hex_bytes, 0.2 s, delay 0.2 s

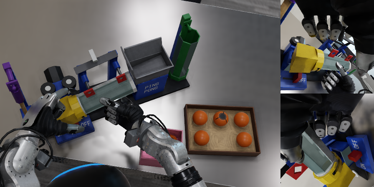R -21 761 373, -80 -50 35, 15 -72 -68, 46, tips 8 -74 140, 8 -139 138, 15 -88 86, 26 -93 78, 38 -100 70. L -72 690 302, 88 43 18, -19 -3 98, 67, tips -3 63 132, -3 154 130, 11 95 81, 26 99 78, 41 103 69. Camera 865, 8 89 46, 100 -9 0

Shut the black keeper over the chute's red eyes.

808807803800800800FFF800800800800800800800800800800800800800800800800800800800800800389800800800800800800800800800800800800800800800
